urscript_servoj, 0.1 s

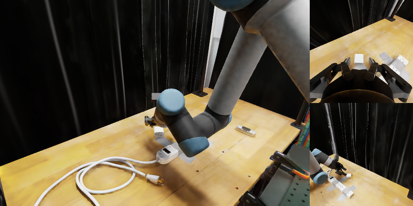R joints -180 -42 119 -204 -115 30, 618 30 70, 55 -43 -72, -62 -79 0, 64. Camera 127 520 518, 66 -60 -45, -67 -75 3
servoj([-3.1379, -0.7391, 2.0803, -3.5664, -2.0144, 0.5180])
rq_move(63)

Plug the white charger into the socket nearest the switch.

servoj([-3.1335, -0.7308, 2.0708, -3.5620, -2.0178, 0.5194])
